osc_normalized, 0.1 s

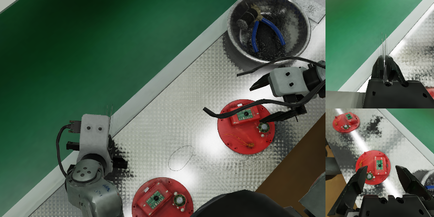R 159 -283 67, 38 60 -70, 85 -53 -1, 65. L 332 -5 35, 45 -50 -74, -75 -67 -1, 6. Camera 126 24 729, 23 -22 -95, -68 -73 0

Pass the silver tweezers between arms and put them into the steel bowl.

[0.007, 0.007, 0.000, 0.000, -0.003, 0.004, -0.58, -0.006, -0.010, 0.018, -0.001, -0.002, -0.022, 1.00]
